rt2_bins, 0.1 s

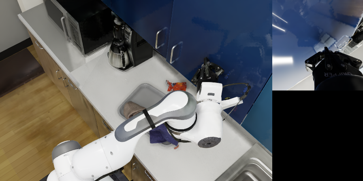R 552 -69 780, 72 69 -7, -52 48 -71, 0. Camera -109 -461 1658, 35 43 -83, 77 -63 0

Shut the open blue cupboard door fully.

0 128 128 128 128 128 128 254
